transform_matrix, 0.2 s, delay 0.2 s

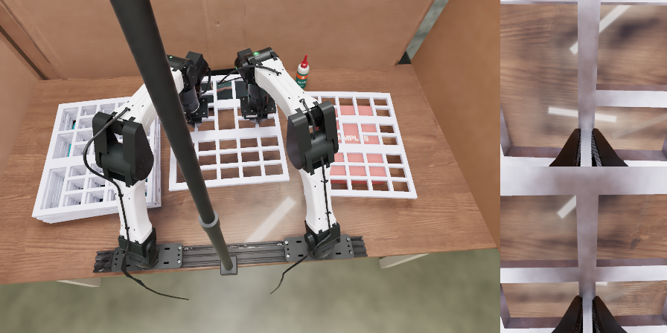R 385 -91 149, 5 0 -100, 4 -100 1, 9. L 379 104 153, 7 0 -100, 4 -100 0, 8. Camera -162 -45 873, 47 -2 -88, -5 -100 -1
right matrix: 0.998 0.042 0.049 0.385 0.042 -0.999 -0.005 -0.091 0.049 0.007 -0.999 0.149; gripper: 0.009
left matrix: 0.997 0.040 0.069 0.379 0.040 -0.999 -0.001 0.104 0.069 0.004 -0.998 0.153; gripper: 0.008

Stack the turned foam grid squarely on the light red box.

right gripper: 0.000
left matrix: 0.997 0.037 0.069 0.379 0.037 -0.999 -0.001 0.104 0.069 0.003 -0.998 0.153; gripper: 0.034
